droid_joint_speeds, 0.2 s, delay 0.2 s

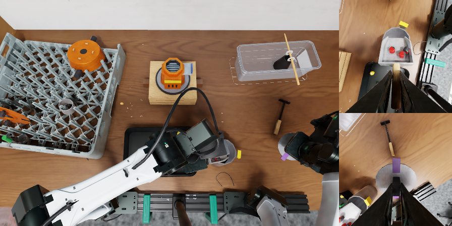R joints -27 55 53 -70 0 9, 169 -345 172, 29 -16 -95, -60 -80 -5, 14. L joints -60 83 64 -45 9 16, 153 -59 155, 8 -45 -89, -98 -21 1, 14. Camera 64 35 789, 33 1 -94, 1 -100 0

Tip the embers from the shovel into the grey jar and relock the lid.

[0.00, 0.00, 0.00, 0.00, 0.00, 0.00, 1.00, -0.06, 0.30, 0.47, -0.43, -0.10, -0.03, 1.00]
